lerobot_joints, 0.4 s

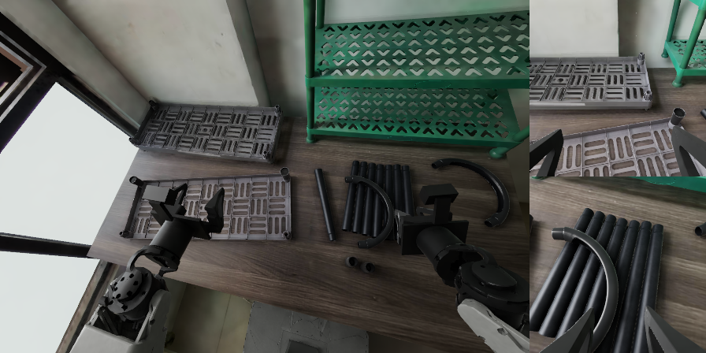R joints -7 -51 47 110 -63 -24 -35, 496 -188 111, 69 17 -71, 24 -97 1, 41. L joints -31 4 2 -126 4 26 -1, 446 247 226, 93 1 -36, 0 -100 -1, 89. Camera 333 -2 623, 37 27 -89, 21 -96 -20
{"right_j1.pos": -6.7, "right_j2.pos": -51.4, "right_j3.pos": 46.9, "right_j4.pos": 110.4, "right_j5.pos": -63.2, "right_j6.pos": -24.2, "right_j7.pos": -34.9, "right_grip.pos": 46, "left_j1.pos": -30.8, "left_j2.pos": 4.5, "left_j3.pos": 2.0, "left_j4.pos": -125.6, "left_j5.pos": 4.2, "left_j6.pos": 25.6, "left_j7.pos": -0.7, "left_grip.pos": 99}

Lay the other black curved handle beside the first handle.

{"right_j1.pos": -10.2, "right_j2.pos": -45.3, "right_j3.pos": 49.8, "right_j4.pos": 100.6, "right_j5.pos": -59.3, "right_j6.pos": -22.9, "right_j7.pos": -30.6, "right_grip.pos": 47, "left_j1.pos": -30.8, "left_j2.pos": 4.5, "left_j3.pos": 2.0, "left_j4.pos": -125.6, "left_j5.pos": 4.2, "left_j6.pos": 25.6, "left_j7.pos": -0.7, "left_grip.pos": 99}
